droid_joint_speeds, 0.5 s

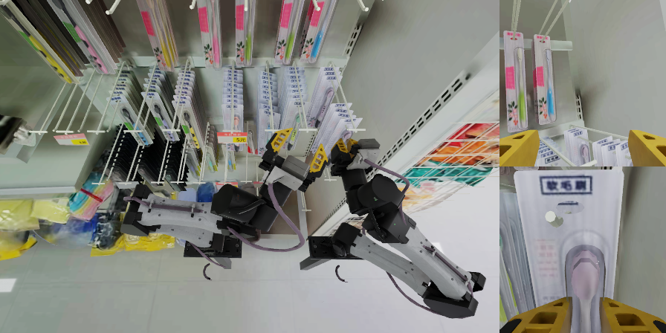R joints 49 23 38 -8 46 -5, 212 -164 867, 99 7 9, 7 -100 -1, 17. L joints -95 54 50 52 -51 49, 109 -10 1014, 73 -48 48, -48 -87 -13, 60. Camera -158 92 1382, 49 1 -87, 1 -100 0

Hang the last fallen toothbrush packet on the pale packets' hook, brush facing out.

[-0.03, 0.04, -0.01, 0.06, 0.00, 0.00, 0.47, 0.00, 0.00, 0.00, 0.00, 0.00, 0.00, 0.36]
